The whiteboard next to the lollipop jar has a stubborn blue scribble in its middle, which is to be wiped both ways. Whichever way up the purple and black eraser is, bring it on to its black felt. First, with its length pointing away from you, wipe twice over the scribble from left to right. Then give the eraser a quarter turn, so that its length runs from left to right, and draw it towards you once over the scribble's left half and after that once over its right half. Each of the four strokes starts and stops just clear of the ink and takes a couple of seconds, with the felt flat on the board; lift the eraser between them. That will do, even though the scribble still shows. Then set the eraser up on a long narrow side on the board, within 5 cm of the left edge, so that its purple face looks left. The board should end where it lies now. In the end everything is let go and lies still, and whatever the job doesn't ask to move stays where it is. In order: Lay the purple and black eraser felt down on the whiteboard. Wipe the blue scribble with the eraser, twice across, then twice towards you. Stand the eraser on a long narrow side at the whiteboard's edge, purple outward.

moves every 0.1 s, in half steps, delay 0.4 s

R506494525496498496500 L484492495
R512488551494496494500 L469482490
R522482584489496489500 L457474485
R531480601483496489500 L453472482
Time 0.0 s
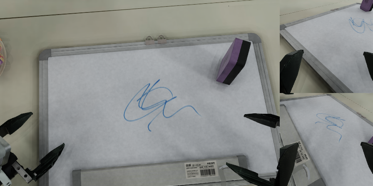C571 R544652281413530540540494591082e584633219 L462661287566523572575493434082e449643211

R536480609481496487500 L469482488
R538482609479498486500 L482490495
R535490593481500487500 L494496500
R534498577481500487500 L496498500
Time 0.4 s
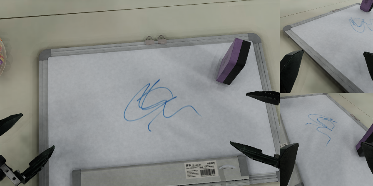C571 R547647296414537535535493593082e586630233 L456658284566523572574494433082e447642210

R527506542487502491500 L496498500
R517508517492502493500 L496498500
R508506501 L496498500
R502496502
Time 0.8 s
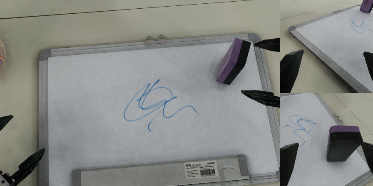C571 R550643312415544530532499595082e585626250 L455657284566523572575494434082e447641210

R502494504
R502492504
R502492504
R502494504
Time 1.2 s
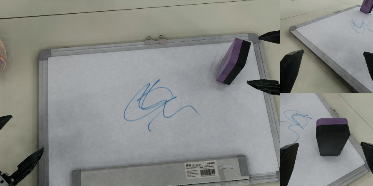C571 R552645313417548528533502594082e583624255 L455657284566522572575493434082e446641210

R502494502
R502496502
hold
hold
hold
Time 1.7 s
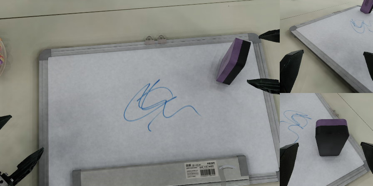C571 R552644314417548528533502594082e583624255 L455657284566522572575493434082e446641210

hold
R483514509500498500495
R467526518500494500495
R460532519500494500493
R467534516500498498493
R475526510498500498493
R479518507500500498494
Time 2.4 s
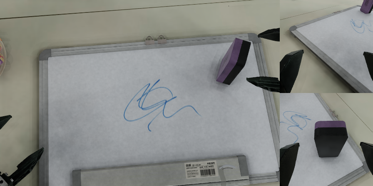C571 R549646316416547527531501595077e581624256 L455657284566522572575493434082e446641210

R486510503500500500493
R492508501500498500493e502494502
R494506500498498500493e504494502
R492504497498498502493
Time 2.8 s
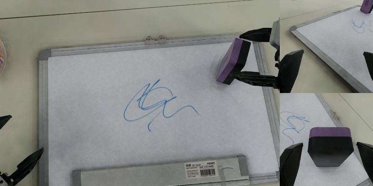C571 R545649317416547527531501595068e579626259 L455657284566522572575493434082e446641210

R494502500500500502493
R494500500500500502493
R496500498500500502493
R496502498500500502493
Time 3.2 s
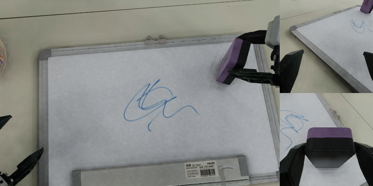C571 R545650318416548526530501595058e579625259 L455657284566522572575493434082e446641210

R498502498500500500493
R500502500500500500495
R500502500500500500495
R498474506502512502506
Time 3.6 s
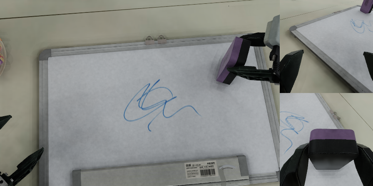C571 R544650318416547527531501595050e579625259 L455657284566522572575493434082e446641210

R493448514504526504500
R482452523507546509500
R476472532513560513500
R475490536513570515500
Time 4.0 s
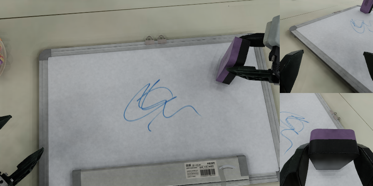C571 R544649318417548530535501594050e580626257 L455657284566522572575493434082e446641210

R477488538517572513500
R485488541517572511500
R489492539517572509500
R499500520514562507500
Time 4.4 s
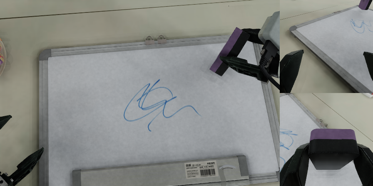C571 R540647323431540560566500575050e579632252 L455657284566522572575493434082e446641210

R508508501512552503500
R519512481508530499500
R518508469506512496500
R517502463506504496500
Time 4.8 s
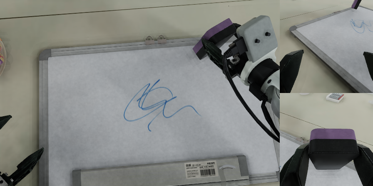C571 R537648328458531585590503544050e572641247 L455657284566522572575493434082e446641210

R515504459
R515506457
R515510457
R517516455
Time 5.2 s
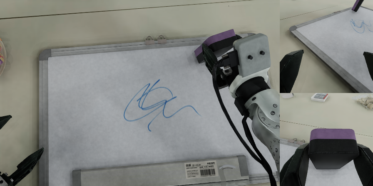C571 R540649322466528590594502535050e570645240 L455657284566522572575493434082e446641210

R518520451496500496500
R520532447483498491500
R520540445467498486500
R518550447453500482500
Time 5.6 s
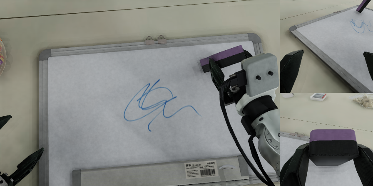C571 R542650316467527590594501534050e572645233 L455657284566522572575493434082e446641210

R518558447447502480500
R516564453445500480500
R516570453443500480500
R515564459451500482500
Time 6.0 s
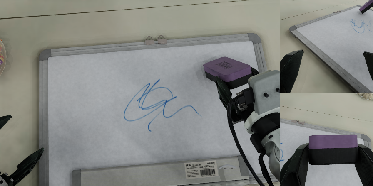C571 R545653309468539586594500535050e574644230 L455657284566522572575493434082e446641210

R514554467459502487500e502492528
R510538475473502492514e509492511
R503524482484500497510
R497510492496500500505
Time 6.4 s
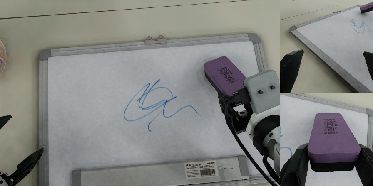C571 R547661303474565571594500535050e574643237 L455657284566522572575493434082e446641210

R500506496
R500506496
R498506496
R498472496496500500522
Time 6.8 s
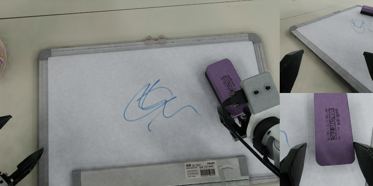C571 R548664300476572565594500534060e575643239 L455657284566522572575493434082e446641210

R500438494496500500522
R497448490494496502512
R497480488494498504500
R494498496
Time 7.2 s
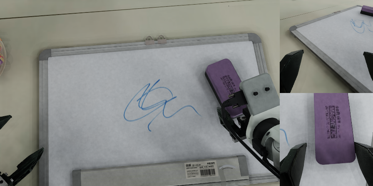C571 R549664300478573565594499533069e575642240 L455657284566522572575493434082e446641210

hold
hold
hold
R496508522500494502500
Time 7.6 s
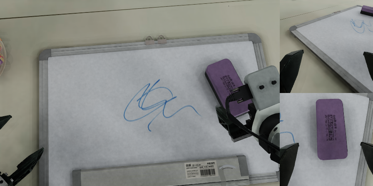C571 R548657299477574564594500534081e578639244 L455657284566522572575493434082e446641210

R495516540500490502500
R505524544500496496495
R509530535500500494495
R500530526e520482499
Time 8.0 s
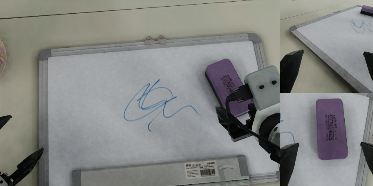C571 R547657300474573563593502537081e577639245 L455657284566522572575493434082e446641210

R500528524e522480500
R497524518
R497520516
R503510510500502498485
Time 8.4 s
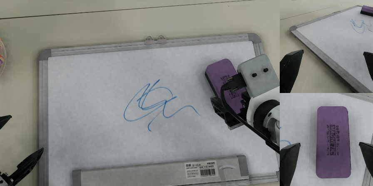C571 R546662307473574562592501539077e577638247 L455657284566522572575493434082e446641210

R505502508502500496485
R506498506502500498492
R506498504
R506496506
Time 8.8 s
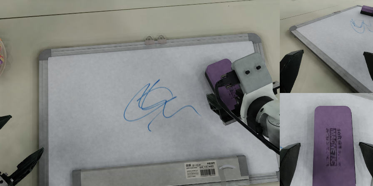C571 R545666308472574561592502539070e579636247 L455657284566522572575493434082e446641210

R508496505
R506496504502502498460
R504496502502502498460
R502498502502500498460
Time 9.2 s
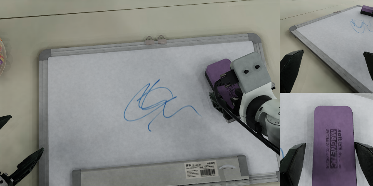C571 R545666308472574561592502540063e579636247 L455657284566522572575493434082e446641210

R500498502502500500460
R498498500500500500460
R474476496500504500490
R453454490500508500490
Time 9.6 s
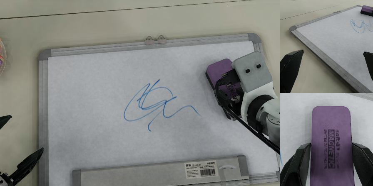C571 R546666309474574562592501539049e578636247 L455657284566522572575493434082e446641210

R411458481500512502490e443520542
R392480472498518500490e441514536
R374500467494520502490
R360502466494518504490
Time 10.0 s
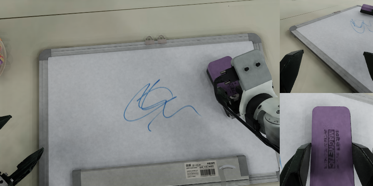C571 R540660309477573565594500534048e573638251 L455657284566522572575493434082e446641210

R368504468496514498490
R374510473496512494490
R380520473496512494490
R370530462492508499490
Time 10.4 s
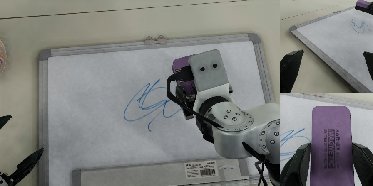C571 R518657305482572566597503524048e560638260 L455657284566522572575493434082e446641210

R394532466492508497490
R417524480494508496490
R458516493496506496490
R486510499e479506490
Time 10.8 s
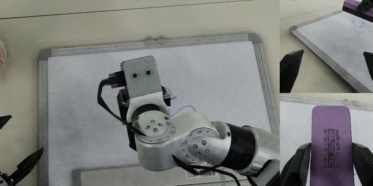C571 R497657302485572568598501520048e549633268 L455657284566522572575493434082e446641210

R500502504e496508494
R500498504
R498494506
R498496502
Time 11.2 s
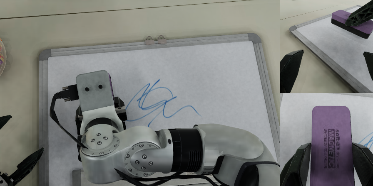C571 R487660299488575566598500518048e538630270 L455657284566522572575493434082e446641210

hold
R498496502
hold
hold
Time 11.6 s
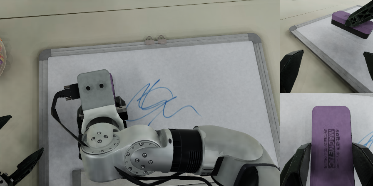C571 R487660299488574566598500517048e538630269 L455657284566522572575493434082e446641210

hold
hold
R498514500
R498528498
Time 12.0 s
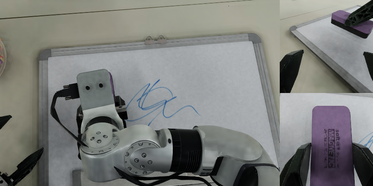C571 R486660300488574566598500517048e537631269 L455657284566522572575493434082e446641210

R498540498
R498544496
R506530498e509524485
R516516499e517520487
R536508501
R550506500
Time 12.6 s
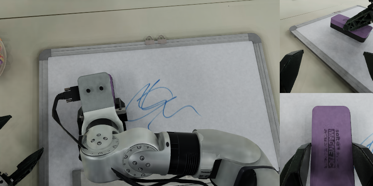C571 R486665300489574567599500517048e538632268 L455657284566522572575493434082e446641210

R566508501
R572508497
R577506496
R577506494496496500490
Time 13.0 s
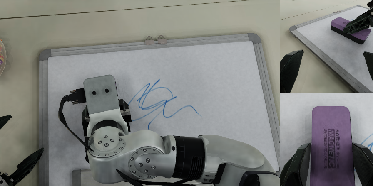C571 R491666301488573568599501517049e542635267 L455657284566522572575493434082e446641210

R577508494496496502490e578506474
R577508494494496502490e576502470
R581506496
R584506498
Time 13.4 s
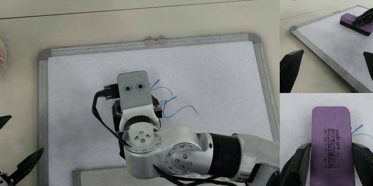C571 R505666303489572569599499516049e555635266 L455657284566522572575493434082e446641210

R581506496
R579506496
R577506496
R573506495
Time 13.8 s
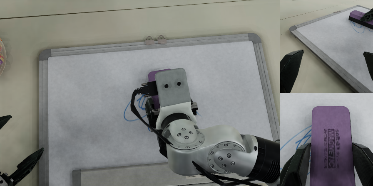C571 R522666304488572568599500517049e570632260 L455657284566522572575493434082e446641210

R560506496e541478461
R554506496e533482464
R538506497
R532506498
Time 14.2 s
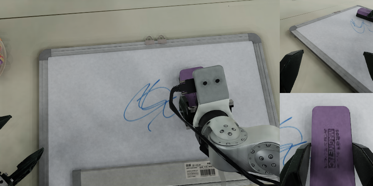C571 R534666305488572568598500518049e580628255 L455657284566522572575493434082e446641210

R498484496502500500490
R476462494506502500490
R425466486
R391486482
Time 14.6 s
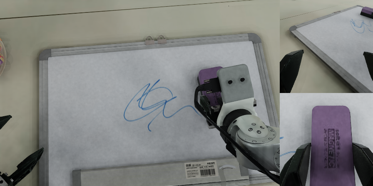C571 R540666305486573567598501519049e584625252 L455657284566522572575493434082e446641210

R377506477494500498490
R389514480492504493490
R391516482493504491490
R393516486497506492490
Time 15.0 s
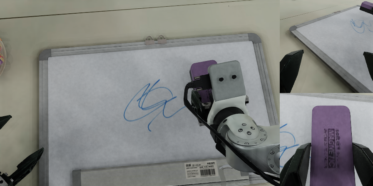C571 R525659304484569570598503520049e574629258 L455657284566522572575493434082e446641210

R391516486497506492490e382504517
R389514488496504494490
R414526492496504494490e408496493
R438542493494506496490e429508479
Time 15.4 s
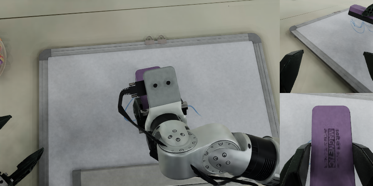C571 R501660301484571568598503520049e553635265 L455657284566522572575493434082e446641210

R474544502496504496490
R494536506
R510522503
R518514499
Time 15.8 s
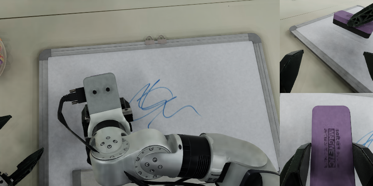C571 R485663299487573567598501518049e539634266 L455657284566522572575493434082e446641210

R534508497
R550508498
R566508497
R573508495
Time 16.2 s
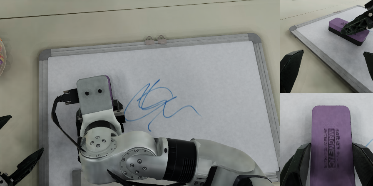C571 R486666300487573567598501518049e539636265 L455657284566522572575493434082e446641210

R577506494494498498490
R579506494494498498490
R581508494494496500490e576506476
R579508494494496502490e576502472
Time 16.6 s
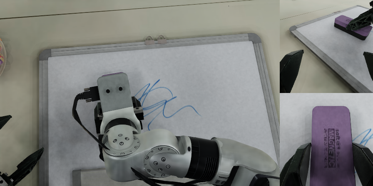C571 R497666302488572569599501517049e547637265 L455657284566522572575493434082e446641210

R581506496
R582506498
R581506496
R579506496
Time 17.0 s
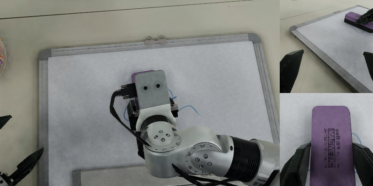C571 R513666303488572568599500517049e563636262 L455657284566522572575493434082e446641210

R577506496
R575506495
R565506495
R554506496e535482464
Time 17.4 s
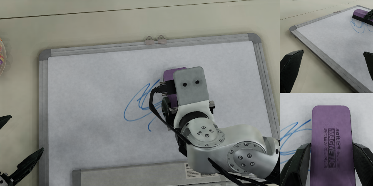C571 R529666304488572568598499517049e575632257 L455657284566522572575493434082e446641210

R536506495e520494473
R528506496
R514476501502492498490
R498448504506486498490
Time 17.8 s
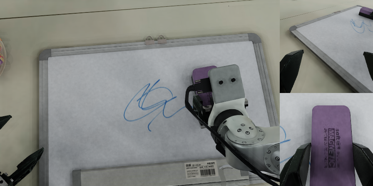C571 R539666305488573568598500518049e583627252 L455657284566522572575493434082e446641210

R463454511504462500490
R437478517498440502490
R436504523494432496490
R442516524495430492490
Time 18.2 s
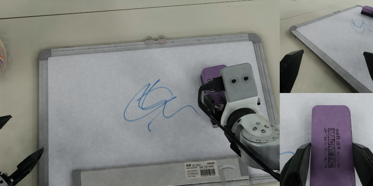C571 R540660306483570569597499525049e584624252 L455657284566522572575493434082e446641210

R442518524495430492490
R446518526495432492490
R446516528497432492490
R448514530497432492490
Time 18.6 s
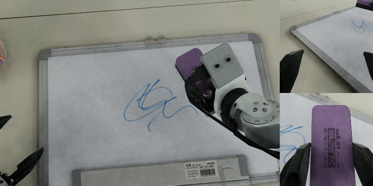C571 R527657311458570558581499559049e581620259 L455657284566522572575493434082e446641210

R449512532498430494490
R451512535498432494490
R464510531500442494490
R476508528501452492490
